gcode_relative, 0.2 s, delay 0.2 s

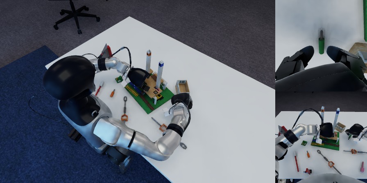R 368 -234 41, 31 -23 -92, 61 80 1, 25, tips -13 67 129, -13 100 126, -49 43 59. L 327 -15 90, 50 -10 -86, -20 -98 -1, 17, tips 6 69 125, 7 94 131, 46 40 57. Camera -106 -358 794, 43 39 -81, 67 -74 0

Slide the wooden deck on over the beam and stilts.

T1 G91 G1 X0.0 Y0.0 Z0.0 A0.0 B0.0 C0.0 S31.1
T2 G91 G1 X4.3 Y-1.1 Z-0.1 A0.0 B0.0 C0.0 S0.0
